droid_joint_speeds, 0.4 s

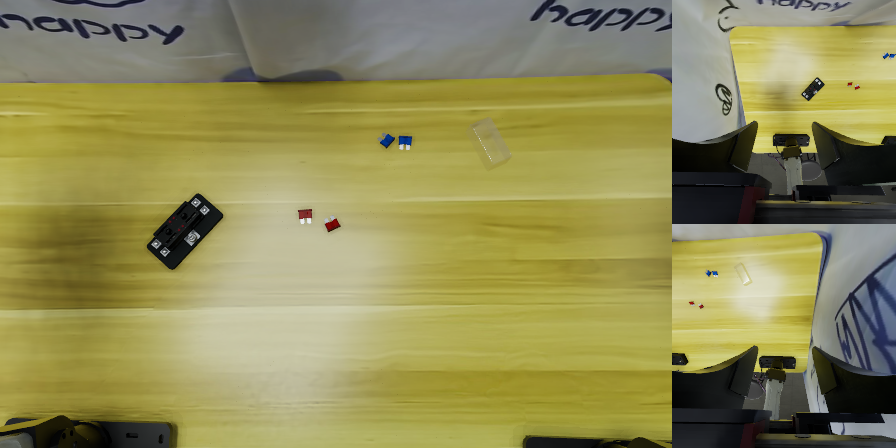R joints -10 86 110 -88 -6 -10, 274 -350 312, 44 2 -90, 2 -100 -1, 87. L joints 12 85 110 -88 6 9, 270 357 315, 45 0 -89, 2 -100 2, 87. Camera 143 11 629, 23 2 -97, 3 -100 -1

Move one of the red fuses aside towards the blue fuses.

[0.00, 0.00, 0.00, 0.00, 0.00, 0.00, 0.00, -0.23, 0.18, -0.07, 0.14, -0.02, -0.24, 0.62]
